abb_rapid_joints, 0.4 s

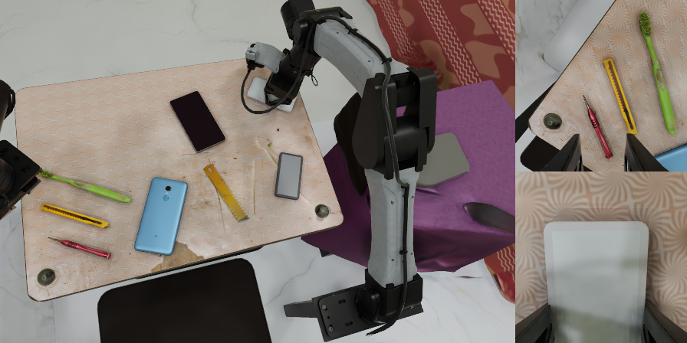R joints 3 140 116 -59 -12 -51, 499 -252 18, 12 21 -97, 82 -57 -2, 56. L joints -16 93 81 -73 -7 -56, 299 244 154, 9 10 -99, 65 -76 -1, 29. Camera 62 1 728, 33 -21 -92, -25 -96 14
T_ROB_R: MoveAbsJ [2.7,139.8,116.3,-58.9,-11.6,-51.5], vmax, fine, tool0;
T_ROB_R: g_MoveTo 56.4;
T_ROB_L: MoveAbsJ [-16.0,93.5,80.7,-73.2,-6.7,-56.2], vmax, fine, tool0;
T_ROB_L: g_MoveTo 29.2;

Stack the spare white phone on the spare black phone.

T_ROB_R: MoveAbsJ [5.3,137.4,126.7,-70.1,-10.2,-44.5], vmax, fine, tool0;
T_ROB_R: g_MoveTo 45.9;
T_ROB_L: g_MoveTo 29.9;
